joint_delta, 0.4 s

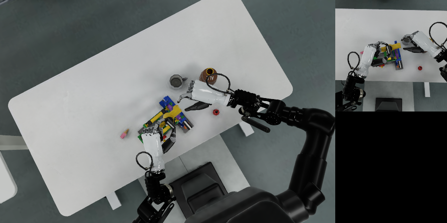R joints 60 -43 10 87 -71 -22 18, 444 -68 247, -17 96 -24, 84 27 48, 36, tips -68 130 181, -66 180 195, -65 125 143, -84 131 131, -103 137 120. L joints -22 18 -39 -112 110 34 30, 405 8 272, 33 -94 -5, 84 27 46, 41, tips 38 107 195, 41 180 210, 45 124 155, 66 127 146, 87 134 139. Camera 343 54 1395, 9 -5 -99, -48 -88 0

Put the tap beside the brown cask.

R504515494514488488472505t500500500i500499500 L502499498500501498499459t500500500
